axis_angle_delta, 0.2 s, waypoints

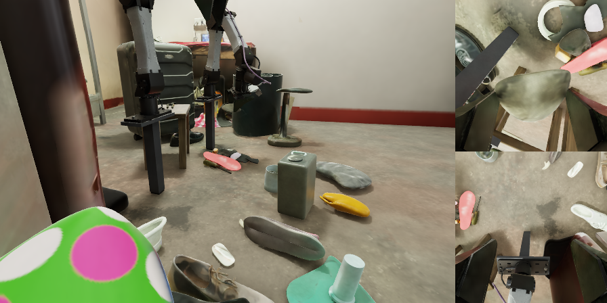R 270 -317 609, 47 1 -88, 1 -100 -1, 87. L 165 206 278, -11 29 -95, 58 -76 -30, 75. Camera 545 -1024 490, -30 89 -34, 95 32 0

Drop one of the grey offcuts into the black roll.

right position: 0.0 0.0 0.0
left position: -0.1 3.4 1.9; rotation: 0.18 0.25 -0.95 2.3; gripper: 3.5
